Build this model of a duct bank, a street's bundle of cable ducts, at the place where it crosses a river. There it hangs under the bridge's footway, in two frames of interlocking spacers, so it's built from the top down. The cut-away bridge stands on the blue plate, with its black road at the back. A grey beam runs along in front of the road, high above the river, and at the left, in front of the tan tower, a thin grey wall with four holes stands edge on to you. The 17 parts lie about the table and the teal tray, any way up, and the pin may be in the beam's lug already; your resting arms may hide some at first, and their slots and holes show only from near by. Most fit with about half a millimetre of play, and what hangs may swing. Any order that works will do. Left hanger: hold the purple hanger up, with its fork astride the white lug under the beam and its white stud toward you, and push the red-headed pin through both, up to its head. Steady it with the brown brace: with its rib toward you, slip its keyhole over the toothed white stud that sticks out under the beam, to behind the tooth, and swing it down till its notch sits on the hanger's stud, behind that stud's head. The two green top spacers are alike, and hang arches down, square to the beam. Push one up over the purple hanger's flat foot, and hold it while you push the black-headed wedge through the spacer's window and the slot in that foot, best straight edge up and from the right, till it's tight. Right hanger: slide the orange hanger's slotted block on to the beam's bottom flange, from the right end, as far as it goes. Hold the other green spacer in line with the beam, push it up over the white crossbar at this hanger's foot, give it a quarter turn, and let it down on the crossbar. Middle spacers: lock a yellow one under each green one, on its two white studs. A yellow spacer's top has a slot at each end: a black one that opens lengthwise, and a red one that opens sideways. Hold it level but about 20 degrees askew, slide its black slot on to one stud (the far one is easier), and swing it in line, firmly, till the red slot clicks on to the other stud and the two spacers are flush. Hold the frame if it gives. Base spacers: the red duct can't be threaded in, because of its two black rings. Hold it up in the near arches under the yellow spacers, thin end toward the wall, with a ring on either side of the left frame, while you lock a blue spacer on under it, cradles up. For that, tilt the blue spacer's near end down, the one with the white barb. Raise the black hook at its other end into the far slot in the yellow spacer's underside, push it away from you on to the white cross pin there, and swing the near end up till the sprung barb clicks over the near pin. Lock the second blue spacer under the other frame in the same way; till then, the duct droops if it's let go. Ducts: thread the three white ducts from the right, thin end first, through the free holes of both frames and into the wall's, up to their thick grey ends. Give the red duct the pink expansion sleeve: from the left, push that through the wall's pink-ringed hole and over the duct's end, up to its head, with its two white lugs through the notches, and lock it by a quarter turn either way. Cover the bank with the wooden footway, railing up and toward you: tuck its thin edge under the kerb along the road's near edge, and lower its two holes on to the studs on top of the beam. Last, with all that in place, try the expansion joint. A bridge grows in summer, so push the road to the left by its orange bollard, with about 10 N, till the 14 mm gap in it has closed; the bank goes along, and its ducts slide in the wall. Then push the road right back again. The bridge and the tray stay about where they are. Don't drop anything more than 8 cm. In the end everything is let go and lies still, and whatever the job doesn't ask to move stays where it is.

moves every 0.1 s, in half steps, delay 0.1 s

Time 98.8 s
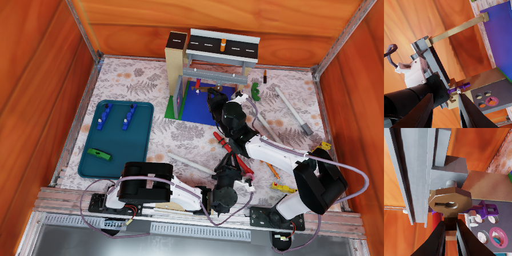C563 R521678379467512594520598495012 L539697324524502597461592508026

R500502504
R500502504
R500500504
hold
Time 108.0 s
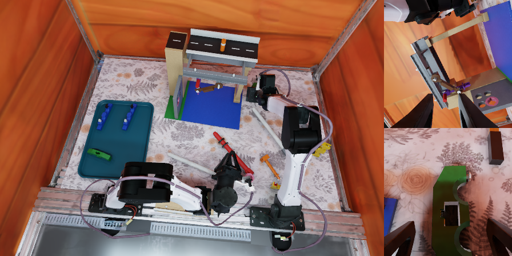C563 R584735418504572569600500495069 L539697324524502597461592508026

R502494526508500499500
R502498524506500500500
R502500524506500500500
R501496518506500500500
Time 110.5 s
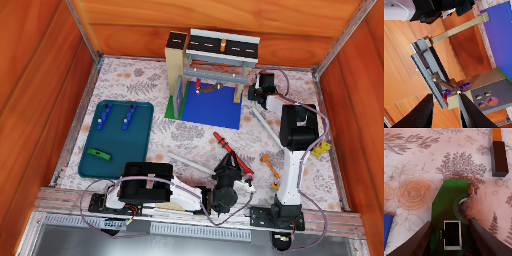C563 R584736422504570571600500495034 L539697324524502597461592508026

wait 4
R500484494498500500490 L501498512498506496507
R499470490 L502496522496512494507
R499442490 L489492543489524485510
R499414488 L479484562484534477506
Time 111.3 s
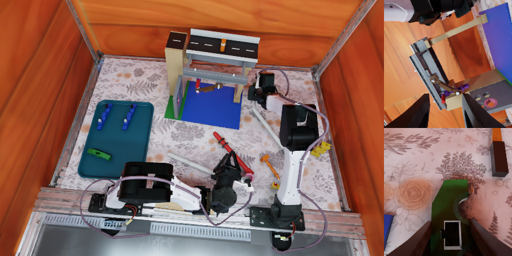C563 R584736422504570571600500495034 L539698325525502597461592508033

R497412464490492501490 L459478570471544464508
R493412442486486501490 L453482564460554453505
R484430405478470502490 L459504539452560452500
R478456371470458502490 L469524517446560454500
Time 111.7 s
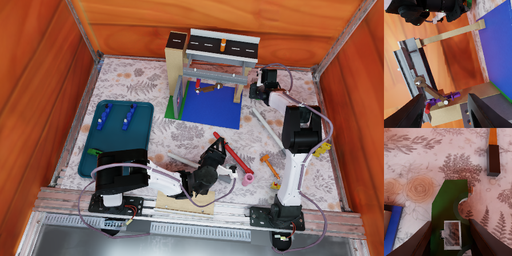C563 R584729419502574567600499498034 L528698338541510591475597501043

R459486337462448505490 L502544502442564455500
R445502322459442509490 L526554496440566455500
R420500328461440513490 L548544500440564453500
R403492337465440515490 L562532501442564451500
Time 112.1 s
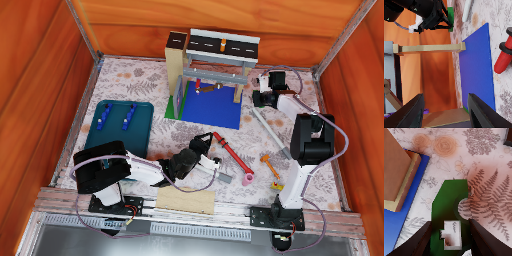C563 R580726401487582555598502520034 L523707344563523575491597478043

R391480338467440517490 L559518491452556456500
R380476329465440519490 L551498488463548461500
R377472315464440523490 L545466484479534466500
R384470307462440525490 L539452489490524471500
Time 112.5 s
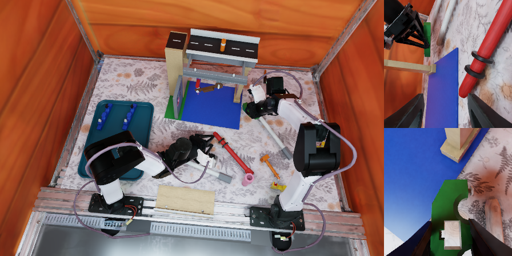C563 R567723383469587539589512544034 L527718345578531554496589454043

R400468303464444525490 L532452493498516476500
R408466307464446525490 L524456500501510482500
R423468324468452525490 L518460505503506484500
R435470341470458523490 L517462507503504486500
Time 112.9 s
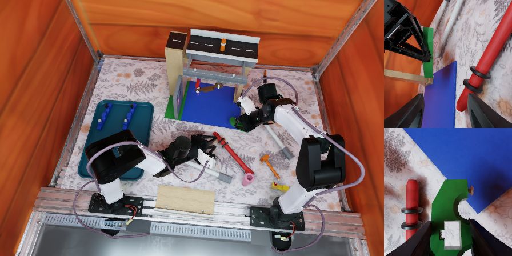C563 R554719364455587521575524562034 L529717343583529548498587451043

R453478371473468518490 L504474506501502492500
R466482396477476514490 L492494503498498500500
R477488418481484512490 L488502501
R486490431483490507490 L490502499
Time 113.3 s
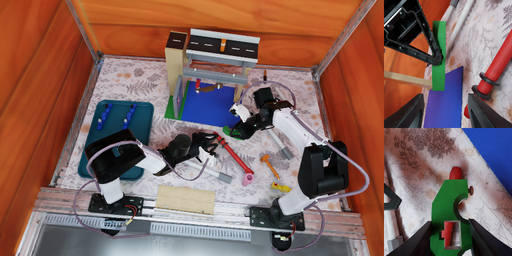C563 R546715352446584508561533572034 L530714344585525547501587451043

R491492437485492507490 L490502499
R491492439484494505490 L490502499
R491492441484494505490 L490502499
R491492441484494505490 L490502499
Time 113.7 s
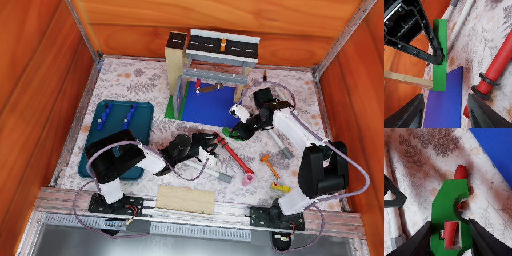C563 R546715350445583506560534573034 L530714344585526547501587451043

R492492450486496505490 L492504499
R495496464490496503490 L492508499
R498502480492498501490 L492510499
R501504490 L494508498
